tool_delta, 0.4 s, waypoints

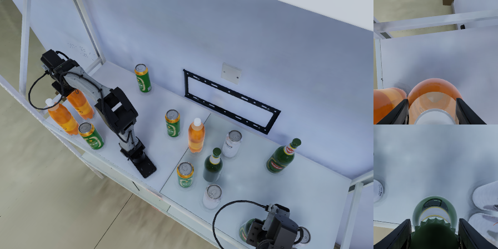R 241 793 89, 23 83 51, 92 -2 -38, 42. L -510 804 638, -45 82 35, 61 -1 79, 40. Camera 1029, 0 87 49, 100 0 0

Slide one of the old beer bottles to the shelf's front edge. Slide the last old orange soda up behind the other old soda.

R497499491499506501458 L510480483500508499460
